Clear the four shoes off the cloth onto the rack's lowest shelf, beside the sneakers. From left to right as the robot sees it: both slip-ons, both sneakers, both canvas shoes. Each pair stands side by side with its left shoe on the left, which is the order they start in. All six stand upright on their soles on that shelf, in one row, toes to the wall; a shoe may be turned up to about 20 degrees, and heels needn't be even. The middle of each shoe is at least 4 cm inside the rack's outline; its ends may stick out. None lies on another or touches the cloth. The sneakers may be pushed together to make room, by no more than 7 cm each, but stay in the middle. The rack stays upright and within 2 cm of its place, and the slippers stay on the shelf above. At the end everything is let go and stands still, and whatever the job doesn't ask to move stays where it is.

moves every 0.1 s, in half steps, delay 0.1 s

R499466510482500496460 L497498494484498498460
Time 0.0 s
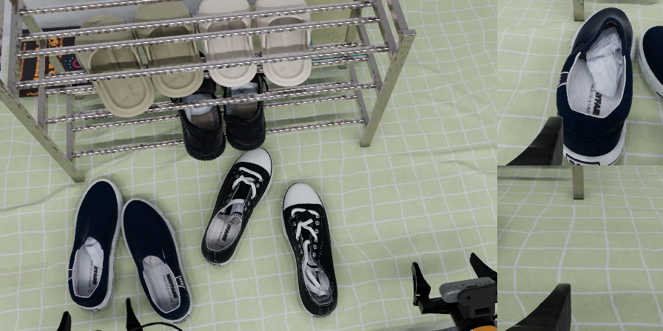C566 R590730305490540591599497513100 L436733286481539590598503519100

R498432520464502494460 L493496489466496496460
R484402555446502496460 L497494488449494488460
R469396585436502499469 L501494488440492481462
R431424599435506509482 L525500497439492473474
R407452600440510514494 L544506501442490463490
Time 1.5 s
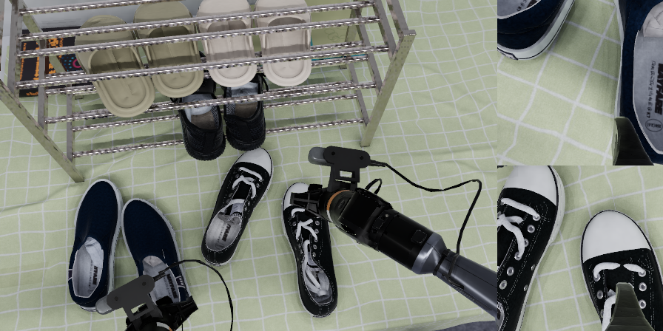C566 R532717329493591541598513488037 L460733286478585548588496547029

R364546459502526498500 L498496504
R373552448506524499500 L498496504
R380556443508524499500 L498496504
R409548452508520499500
R434536463508516499500
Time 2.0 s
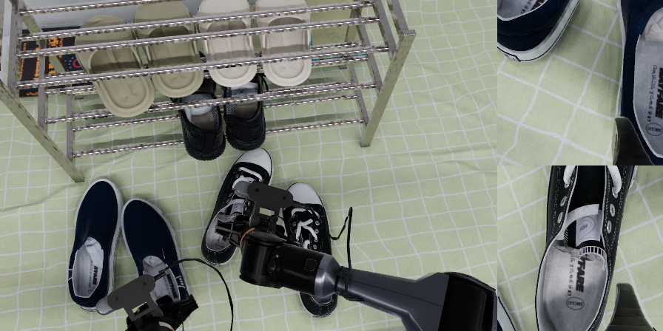C566 R505728319498591542596514476037 L459733286476584548588497548029

R468516482508510497500
R492502499506506497500
R503494508504504496500
R505492511
R505494511
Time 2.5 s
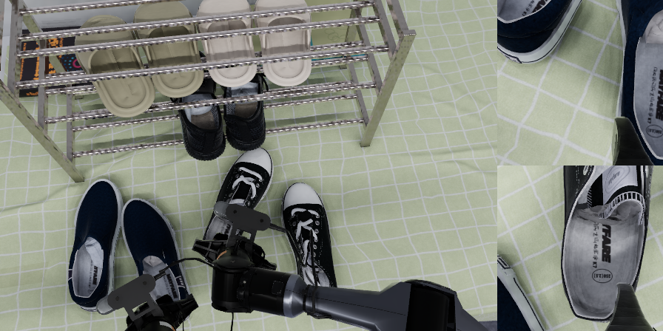C566 R496733313500590544594514470037 L459733286476584548587498548029

R507496509
R507496509
R505498507
R504498504
hold
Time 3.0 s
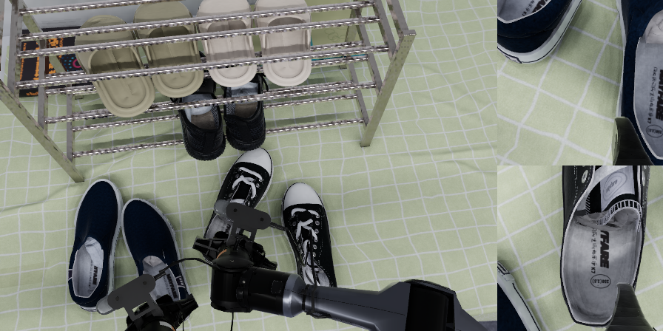C566 R497733314502589545594514470037 L459733286476584548587498548029

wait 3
R499522512 L496522514
R499542526500502498500 L491544527500498498500
R500566538 L484568538
R500580540 L483582542
R500578534 L484578536
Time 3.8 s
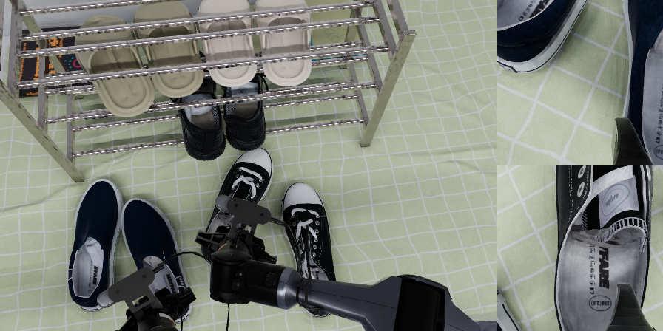C566 R498737318504589546594512468037 L457737290474584548587498550029

R499568530 L488568533
R513542505498496496500 L494544519
R528522485499494490500 L497524508
R537510470500494484500 L498512500
R545508461500494482500 L498510496
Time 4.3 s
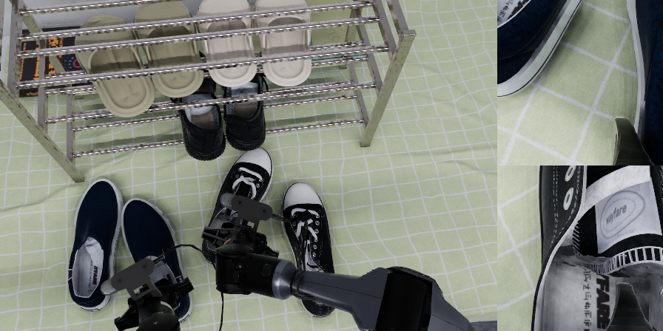C566 R500748323506589546594510469037 L455749297475584549587498549029

R549508455500494478500 L497510494498500500472
R554510452498494478500 L497510494498500500472
R541512460496496481500 L499506494498500500486
R527514471495498487500 L498504496498502500492
R519514478495498489463 L496484496498502502492
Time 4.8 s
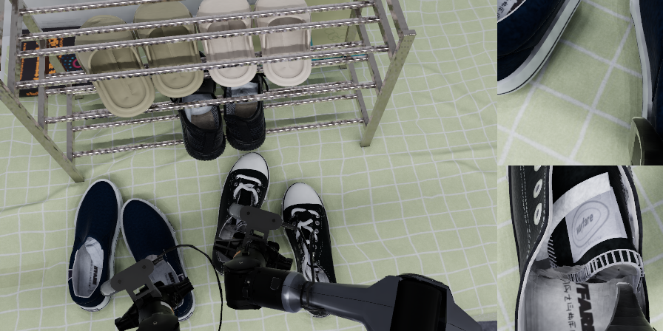C566 R506747319512587548596503471037 L455749297475584549587496550009

R516514480495498491463 L496464496498504502492
R516514482497498492478 L490436503502518502492
R512512483497500494494 L481414510506530503492
R514498463496494496494 L488402535510536501493
R516482445496490496494 L501394561514538500493
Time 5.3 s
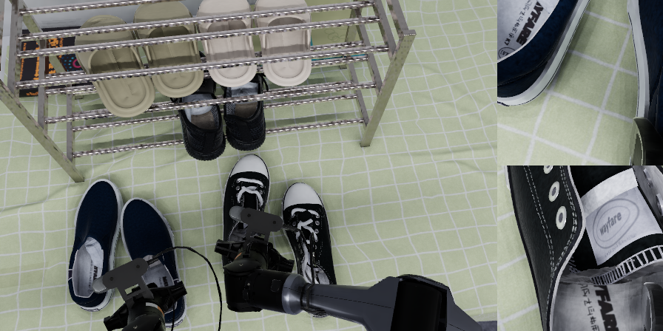C566 R508747317513587548596501472007 L453743295479585549592499540008

R524442448500480496494 L513406566514530498493
R528402465504474498494 L520418560515524494493
R537366490508470503494 L521438545515514492493
R541344509511468507494 L520452534515508492493
R572364522512478503494 L517462526515504492493
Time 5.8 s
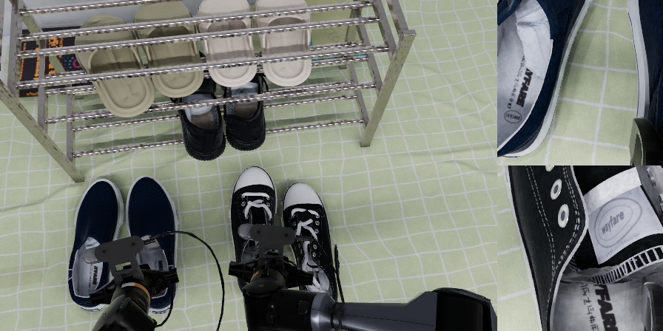C566 R515736308511587548599495487007 L452733302486585551597501524008

R599388529510490499494 L516464524515502492493
R618430545508500499494 L516464524515502492493
R620458557506504499494 L516464524515502492493
R592478556506502503494 L514468522513502491493
R569486552508500505494 L510476515509502495493
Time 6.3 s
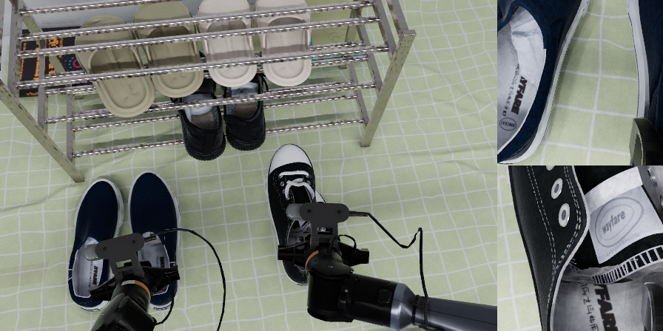C566 R537722314512586550599491492006 L453731304488583554597499523008

R526484535507496509494 L505486507
R505484525507494507494 L502494502
R494484519508496505494
R494484515508498505494
R494484515507498507494
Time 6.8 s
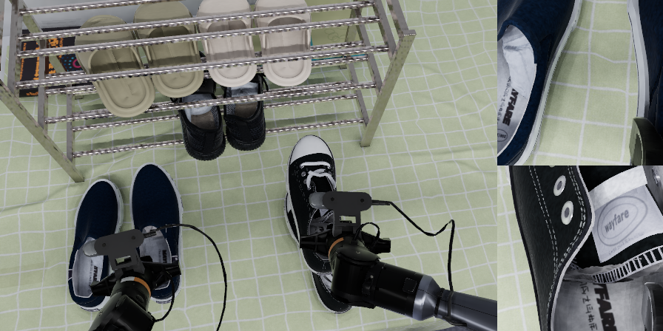C566 R543722317511586550599491492006 L454728306490582557597497523008

R494484515507498507494
R495484513508498505494
R493486511506498505494
R491488507504498504494
R492490503
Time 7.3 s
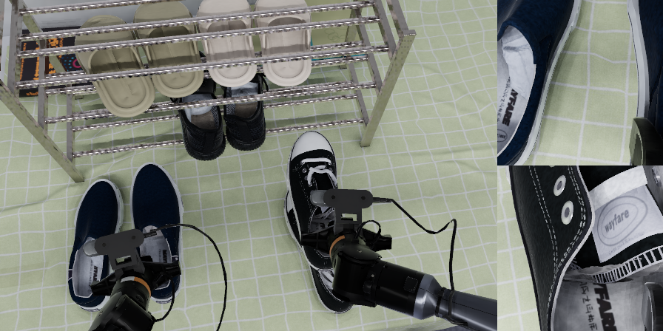C566 R544721319511585552599491492006 L454728306490582557597497523008

R494490501
R494492501
R496494502
R496498500
hold
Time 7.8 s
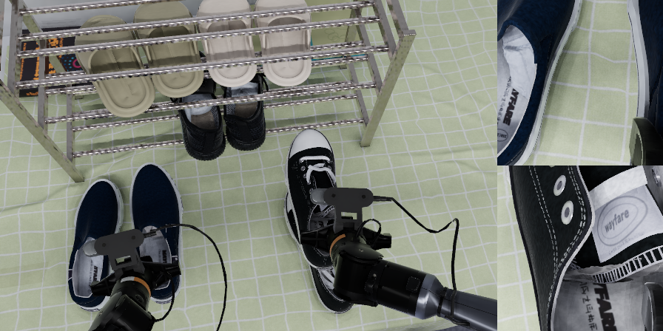C566 R543720319510585553599493493006 L454728305489582556597497523008

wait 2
R493494527498498500494 L497500528503500494493
R488486557498494500494 L494498556505502490493
R485488599496494500494 L492498596509506489493
R485496621496494500494 L494498626515508490493
R484518625 L493500640519508492493
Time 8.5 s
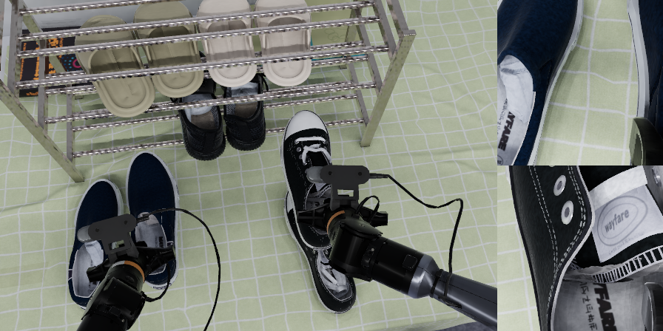C566 R541717330508584553600494495006 L451729314492582557597493523008

R483536621 L491502642521506496493
R479546616 L487500637516504498493
R477548616 L486498631510502497493
R476538610 L487496621508502497493
R475528604 L490496614506502497493
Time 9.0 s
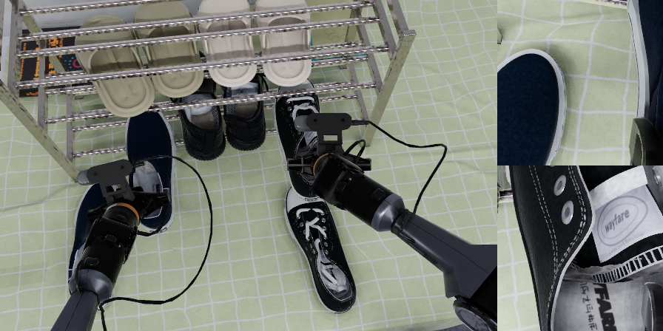C566 R539723353510585552600491496006 L448730339494578563597491521008

R473516596 L493498604506502497493
R472508590 L493498598506500497493
R479516560 L497510566
R488526533 L500522538
R495524510 L502518516
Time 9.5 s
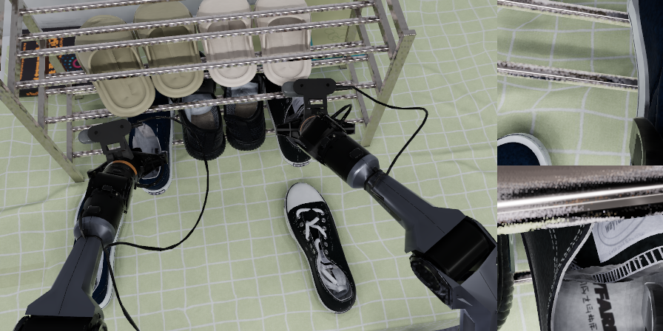C566 R535728374509585552600492497006 L446732359495577564598490519008

R494514503 L503506510
R492504503 L501506506
R492504501 L501506506
R492504501 L501506506
R492504501 L501506506
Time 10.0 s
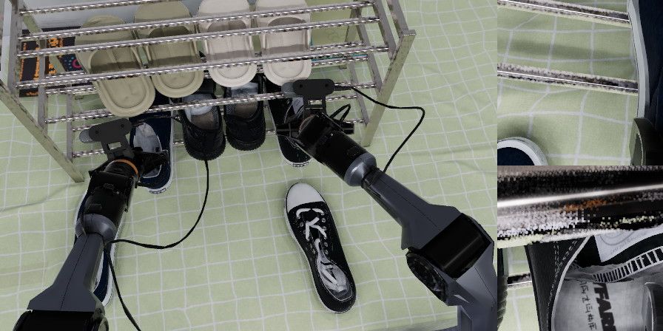C566 R535730374510585551600491497006 L446732360496577564597489520008

R494504501 L502506504
R496504502 L502506502
R496502500 L500506500
L500506498
L500504496
